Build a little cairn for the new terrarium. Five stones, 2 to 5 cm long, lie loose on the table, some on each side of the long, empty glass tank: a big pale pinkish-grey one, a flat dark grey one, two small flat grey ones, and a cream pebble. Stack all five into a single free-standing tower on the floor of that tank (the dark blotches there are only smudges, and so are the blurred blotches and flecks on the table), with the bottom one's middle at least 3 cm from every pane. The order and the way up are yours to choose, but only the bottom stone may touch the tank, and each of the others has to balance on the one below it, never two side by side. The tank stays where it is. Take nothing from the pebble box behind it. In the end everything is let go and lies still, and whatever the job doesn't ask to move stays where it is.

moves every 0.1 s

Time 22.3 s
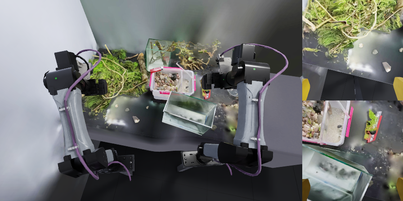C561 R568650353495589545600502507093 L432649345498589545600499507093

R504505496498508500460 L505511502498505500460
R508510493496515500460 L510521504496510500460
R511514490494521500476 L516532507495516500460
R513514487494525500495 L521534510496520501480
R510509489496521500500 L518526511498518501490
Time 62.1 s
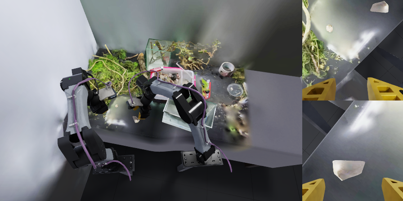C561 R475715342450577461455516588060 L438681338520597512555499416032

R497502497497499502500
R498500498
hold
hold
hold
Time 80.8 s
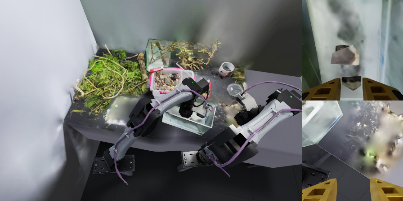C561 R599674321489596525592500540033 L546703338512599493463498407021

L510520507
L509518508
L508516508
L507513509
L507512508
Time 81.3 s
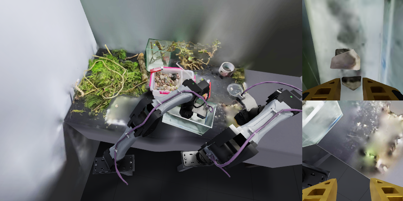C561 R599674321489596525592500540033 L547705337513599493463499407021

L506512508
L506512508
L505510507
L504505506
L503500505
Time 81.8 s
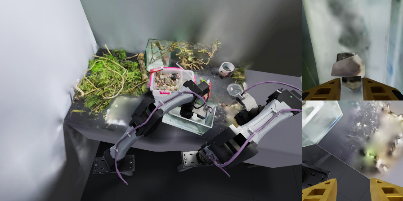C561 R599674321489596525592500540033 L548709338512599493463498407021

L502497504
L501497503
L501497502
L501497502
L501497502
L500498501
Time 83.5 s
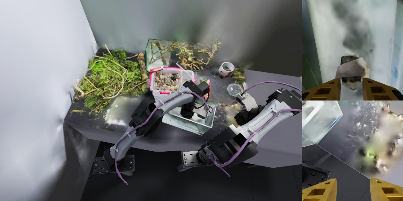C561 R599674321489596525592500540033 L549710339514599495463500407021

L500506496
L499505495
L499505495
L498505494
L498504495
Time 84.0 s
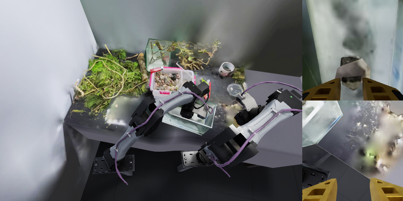C561 R599674321489596525592500540033 L549711339514599495463500407021

L499502495
L500500496
L499500497
L499500497
L499500498
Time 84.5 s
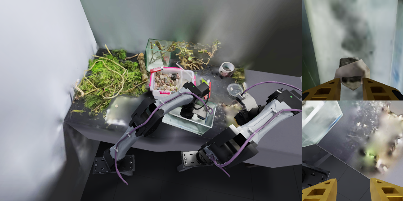C561 R599674321489596525592500540033 L549711339514599495463501407021

L499500498
L499500498
L498500499
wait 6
L498500501
L498500501
L498500502
L498500502
L498500502
L498500503
L498500503
L498500502
hold
hold
hold
hold
hold
L499500501499499500500
L498500502
L498500502
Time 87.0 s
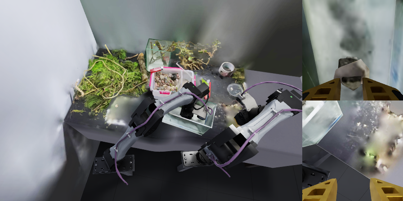C561 R599674321489596525592500540033 L549711339514599495463500407021

L499499502
L499500501
L499500501
L499499501
L499500502
hold
L499499501
hold
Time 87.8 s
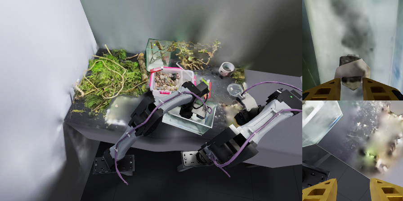C561 R599674321489596525592500540033 L548711340514599495463500407021

hold
hold
hold
L502500500
L503500501
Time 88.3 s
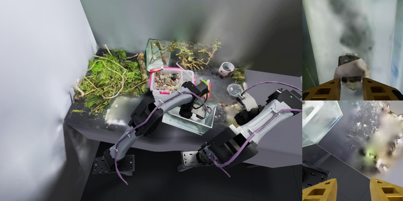C561 R599674321489596525592500540033 L547711339513599494463499407021

L503499501
L503499501
L502500501
L502501500
L502501500
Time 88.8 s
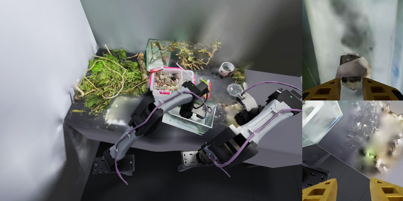C561 R599674321489596525592500540033 L548711340514599494463500407021

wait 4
L500498500
L500496500501499500500
L497491499
L493486498
L492483499
L490481501
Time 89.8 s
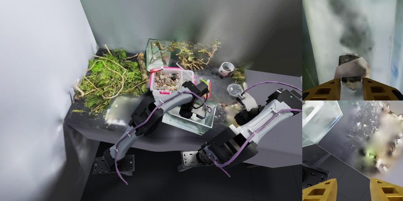C561 R599674321489596525592500540033 L547711339513599493464498407021

L493483500
L497484499
L500486498
L502488496
L502489496
L502490496
L501490498
L501490498
L501490498
L501490498
L501490498
L501490498
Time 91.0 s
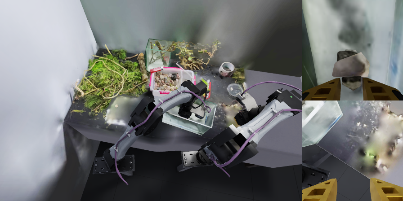C561 R599674321489596525592500540033 L546711339512599493464497407021

L502490499
L503492499
L503496500
hold
L500502501
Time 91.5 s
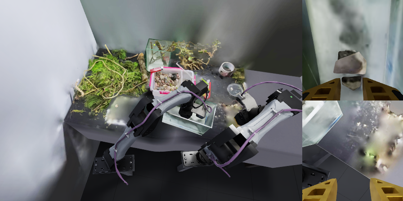C561 R599674321489596525592500540033 L547708339514599494464500407021

L500503502
L499502501
L499502501
L499502501
L499502501
L499502501
L499502501
hold
L502503499
L504505498
L505506497
L505508496
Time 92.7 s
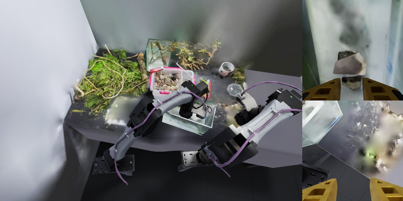C561 R599674321489596525592500540033 L547708338514599495464500407021

L504509497
L503509498
L502509499
L501510499
L501510499
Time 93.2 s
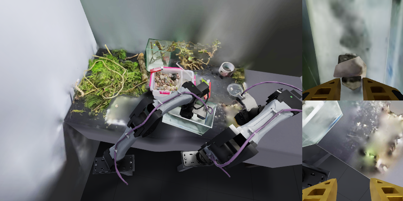C561 R599674321489596525592500540033 L548708338515599496465501406021

L500511498
L500510498
L500510498
L501508498
L500508498
L500508499
L500508499
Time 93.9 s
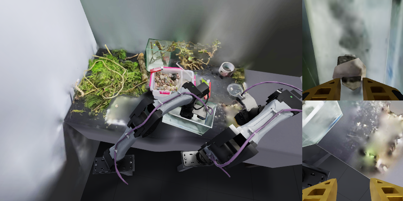C561 R599674321489596525592500540033 L548709338515599495464501407021

L499508500
L499506499
L500503500
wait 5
L501499501
L502499501
L502499502
L502499502
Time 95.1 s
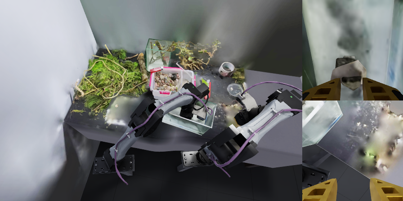C561 R599674321489596525592500540033 L548711338513599495465500407021

L502499502
L501499501
hold
hold
L501499501
hold
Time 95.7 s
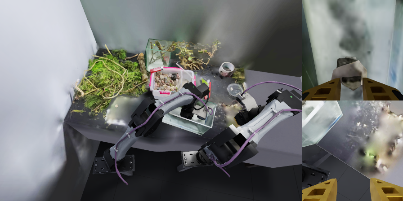C561 R599674321489596525592500540032 L549711338514599495465500407021

L501499501
hold
hold
hold
hold
hold
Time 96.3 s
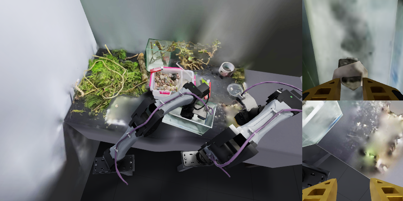C561 R599674321489596525592500540032 L549711339514599495465501407021

L499500499499500501514
L499500499499500501511
L499500499499500501506
L497500498
L497500498
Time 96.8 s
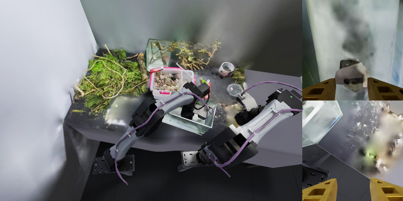C561 R599674321489596525592500540032 L550711339514599495465501407032

L498500498
L498500498
hold
hold
hold
L500491500
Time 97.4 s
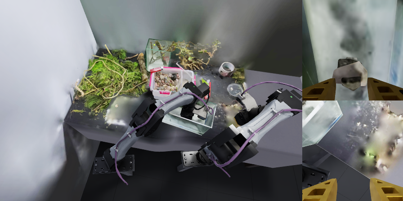C561 R599674321489596525592500540032 L549711338513599495465500407032

L499482500
L494467502
L488457503
L472449506
L459443510
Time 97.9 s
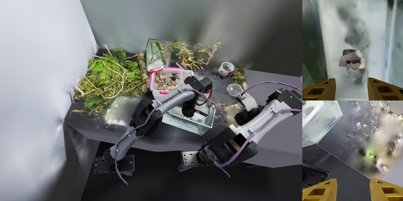C561 R599674321489596525592500540032 L548700340513599495465500406032

L449445513499492499500
L448441513500486496500
L456445508501481493500
L463457502500477493500
L468472500498475493500
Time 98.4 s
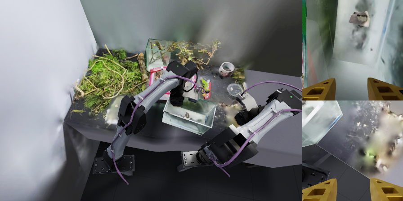C561 R599674321489596525592500540032 L530683347516599498485501401032

L471481503498473493500
L473483508500472491500
L475482512503471489500
L477483514505471488500
L478484515507471488500
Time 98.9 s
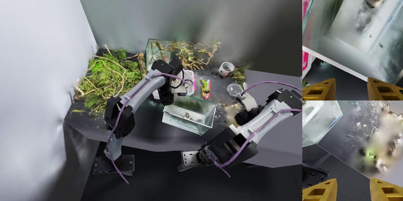C561 R599674321489596525592500540032 L516682348517599500519497402032

L478488515508471488500
L478491515509471488500
L477493515510471488500
L477493516511471489500
L476494517512471490500
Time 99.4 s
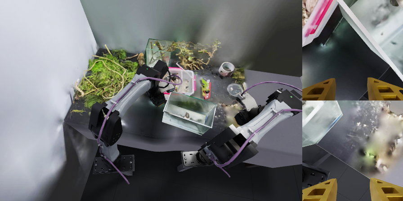C561 R599674321489596525592500540032 L505684349521597508551496414032

L476495518513471491500
L474497517513470492500
L473497517514470493500
L472497517515470493500
L472497518515470494500
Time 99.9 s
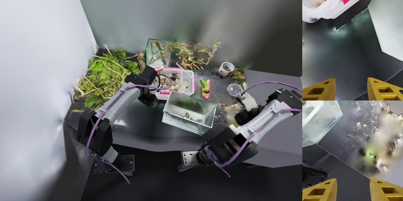C561 R599674321489596525592500540032 L494689350520596520577497436032

L471497518516469495500
L471498519516469495500
L469498518516469496500
L468498518516469496500
L468497518517469497500
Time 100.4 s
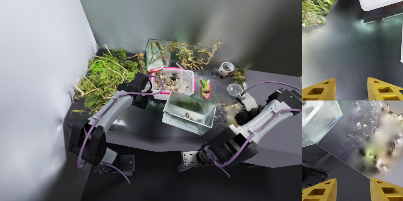C561 R599674321489596525592500540032 L482694351511594531594500467032

L468498517517469497500
L467497517517469498500
L466497517517468499500
L465497517517468500500
L464498516518468500500
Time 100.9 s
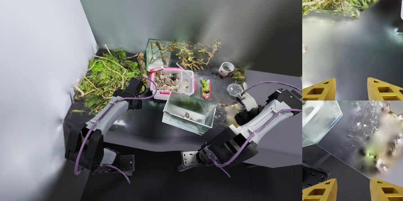C561 R599674321489596525592500540032 L471699352497592539600503501032

L463498515518468501500
L463497514518468501500
L464497515518469502500
L463498514517468502500
L463501514517468503500
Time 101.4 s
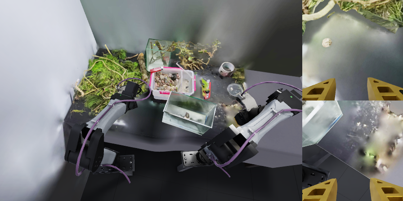C561 R599674321489596525592500540032 L460702353480588543594505535032

L463505513516468504500
L463513512513471505500
L466516512512475505500
L469513512512479505500
L476507512512484504500
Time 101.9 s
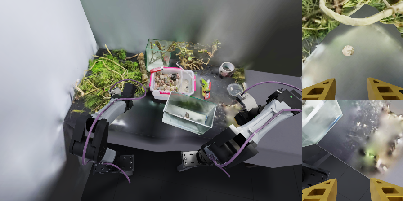C561 R599674321489596525592500540032 L450710354464585539580506560032

L481505512511488503500
L484505512510491503500
L486506510509494503500
L487505509508495503500
L487504508508495503500
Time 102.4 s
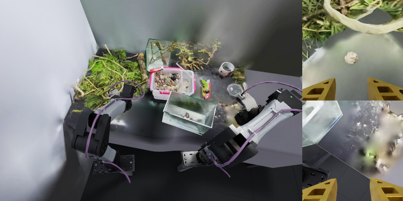C561 R599674321489596525592500540032 L447714356462584539576504565032

L488503509508496503500
L488504508507496503500
L488503507507496504500
L489500507507496504500
L490498506507497503500
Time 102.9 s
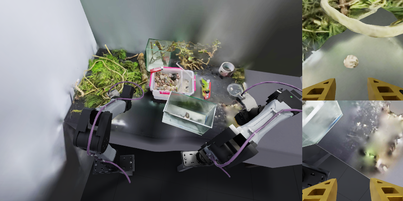C561 R599674321489596525592500540032 L446716357461584539575504566032

L490496506507497503500
L490496505507497503500
L491496504506497503500
L491496504506497503500
L493495504505498503500
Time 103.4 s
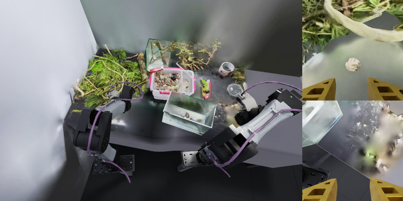C561 R599674321489596525592500540032 L445717357460582540574503568032

L495494505505498502500
L498495504504499501500
L499496502
L500497501
L500497500
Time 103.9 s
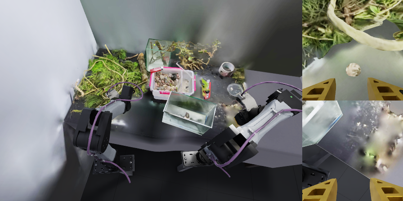C561 R599674321489596525592500540032 L444716359458580542573502568032

L500497500
L500498500
hold
hold
hold
L499507502
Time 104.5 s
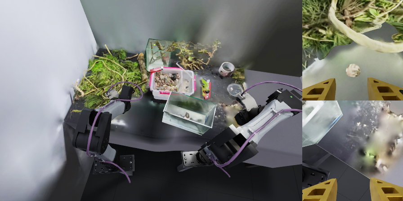C561 R599674321489596525592500540032 L444716359458580543573501569032

L499513504
L499513504
L499516505499501501500
L498518504
L497518504
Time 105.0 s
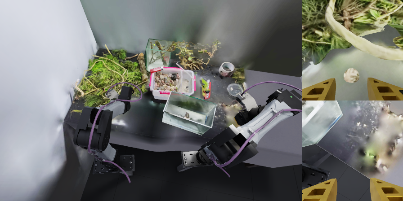C561 R599674321489596525592500540032 L443718360458579544572499570032

L497517504
L499513504
L499513503498502501500
L498514503498502501500
L497515503497502501500
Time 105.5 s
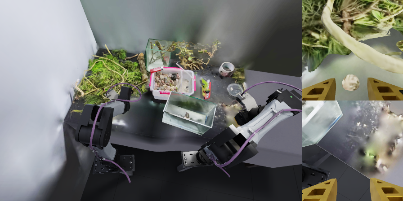C561 R599674321489596525592500540032 L442720362457578545571498570032

L499514502497503500500
L501511501497503500500
L502510500497503500500
L502510500496503500500
L502510499496503500495
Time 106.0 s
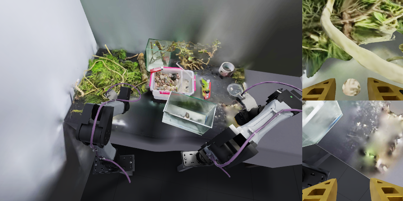C561 R599674321489596525592500540032 L441721362457578545571499570031

L502510499496503500495
L503509499497502500494
L503505500498502499494
L503503500499501499494
L503501501500501499494
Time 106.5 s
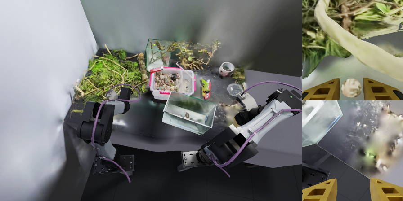C561 R599674321489596525592500540032 L441723362457579544572501569022

L502501501500501499494
L502501500500501499495
L501501500500500499495
L501501499499500500507
hold
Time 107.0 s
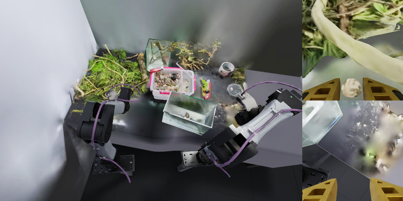C561 R599674321489596525592500540032 L441723362458579544573501568021

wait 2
L505489496499503500500
L509477492499505500500
L517465489499513500500
L524456489501520500500
L529458490500525501500
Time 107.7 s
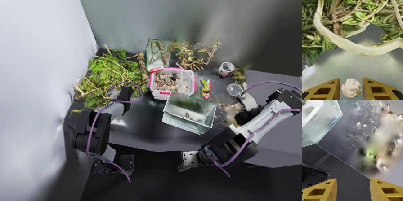C561 R599674321489596525592500540032 L446714361464578551580498559021

L530469488498528502500
L532477488496529503500
L534480488496529502500
L536479491497530502500
L537478493498530502500
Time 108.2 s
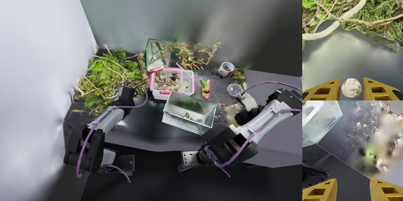C561 R599674321489596525592500540032 L458706358483579558596500529021

L538476495499530501500
L539472498501530501500
L541467501502530500500
L542465502503530499500
L542465501504530499500
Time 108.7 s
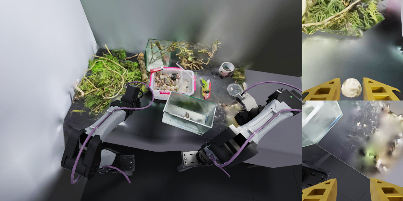C561 R599674321489596525592500540032 L472700357502581558600502494021

L541466499503530499500
L542465499503531499500
L542464499504531498500
L543466498503531498500
L543470496502531499500
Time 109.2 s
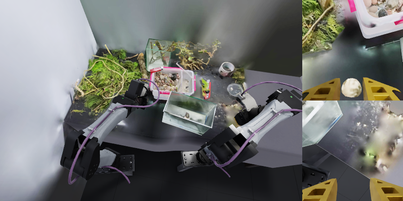C561 R599674321489596525592500540032 L484692357521580556593501463021

L543472496502531499500
L543474495501532499500
L543475493501532499500
L543474492501532499500
L544475490501532498500
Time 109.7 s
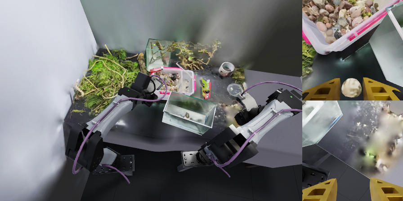C561 R599674321489596525592500540032 L501684356541580543572501430021

L544477489501532498500
L544480487501532498500
L544481484500532498500
L543484482500532498500
L543486480500532498500
